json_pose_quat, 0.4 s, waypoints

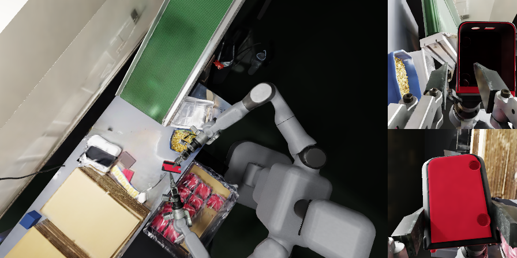R 559 77 247, 41 90 10, 17 4 -99, 72. L 556 134 215, 56 -83 7, -18 -4 98, 30. Camera 499 -93 1322, 3 -6 -100, -93 -37 0
{"right": {"position": [0.559, 0.077, 0.247], "rotation": [0.713, -0.663, 0.097, -0.208], "gripper": 0.072}, "left": {"position": [0.556, 0.134, 0.215], "rotation": [0.679, 0.666, 0.142, 0.272], "gripper": 0.030}}

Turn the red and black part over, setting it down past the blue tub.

{"right": {"position": [0.567, 0.081, 0.234], "rotation": [0.674, -0.703, 0.057, -0.221], "gripper": 0.031}, "left": {"position": [0.529, 0.171, 0.218], "rotation": [0.680, 0.667, 0.142, 0.270]}}
